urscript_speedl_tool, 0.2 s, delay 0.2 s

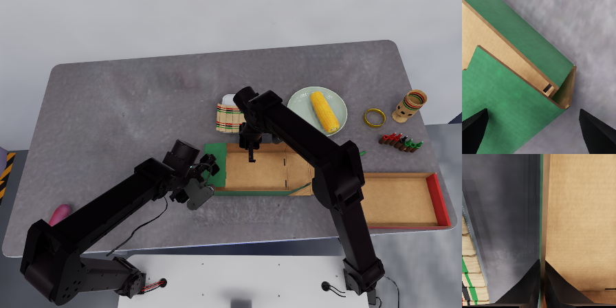R -5 821 394, -26 97 1, -2 0 -100, 2. L -122 801 275, 32 91 25, -74 41 -53, 75. Camera 878, -5 91 41, 100 5 0

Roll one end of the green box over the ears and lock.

speedl(in_tool([0.000, 0.000, 0.000, 0.00, 0.00, 0.00]), a=5) # right
rq_move(255) # right
speedl(in_tool([-0.031, -0.022, 0.006, 0.06, 0.28, 0.65]), a=5) # left
rq_move(69) # left
